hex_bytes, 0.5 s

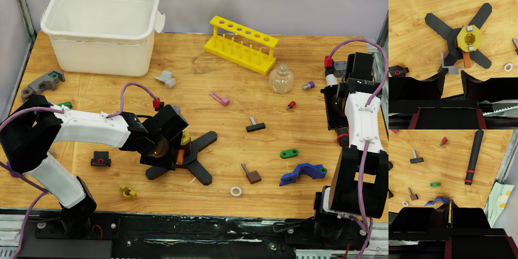R 351 1043 898, -8 82 56, 99 -1 14, 0. L -78 1138 849, 19 81 56, 96 -5 -26, 42. Camera 1199, 0 77 64, 100 0 0

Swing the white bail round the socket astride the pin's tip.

800800800800800800FFF8008077FC8037F57F9948
